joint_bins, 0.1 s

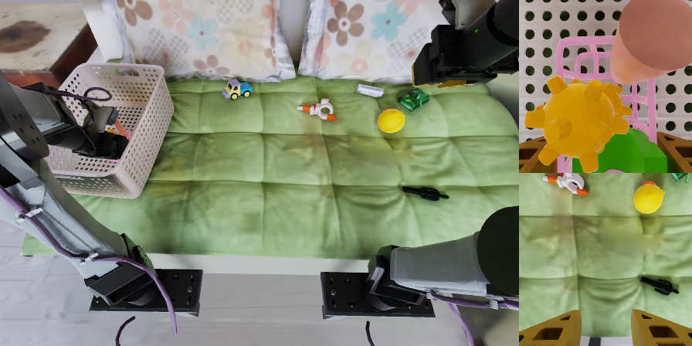R joints -13 78 98 -83 -6 -11, 278 -276 310, 45 0 -89, -1 -100 0, 28. L joints 34 102 57 -22 18 36, 341 401 39, 47 -5 -88, -9 -100 1, 53. Camera -83 1 570, 55 1 -83, 2 -100 0

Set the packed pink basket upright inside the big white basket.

128 128 128 128 128 128 80 128 128 128 128 128 128 35
